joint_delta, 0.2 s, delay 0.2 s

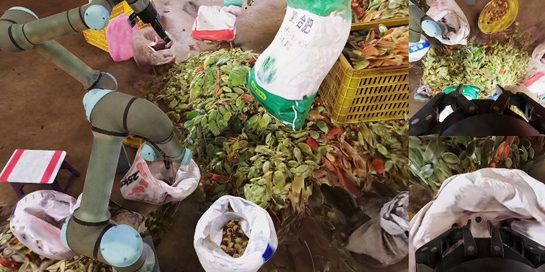R joints 140 -44 112 -159 -90 -122, 249 155 152, 0 0 -100, -13 -99 0, 44. L joints 72 -126 111 -104 -81 -15, 378 412 749, 49 1 -87, 0 100 1, 88. Camera 135 -687 1368, 24 60 -76, 93 -36 1

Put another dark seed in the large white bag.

R501549488463500500499
